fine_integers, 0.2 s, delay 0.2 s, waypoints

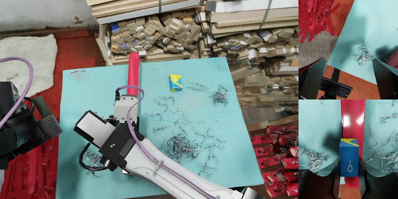R 289 54 120, 47 -5 -88, -15 -99 -2, 29. L 302 272 215, 41 20 -89, 43 -90 -1, 86. Camera 148 -5 764, 38 -3 -92, -10 -99 -1
28925,5420,12038,30205,-2281,7570,2883,30160,27232,21524,-28759,-6437,-7014,8649

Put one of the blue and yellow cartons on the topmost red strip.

28771,5255,11786,30208,-2220,7528,6046,30178,27157,21495,-28750,-6303,-7004,8682
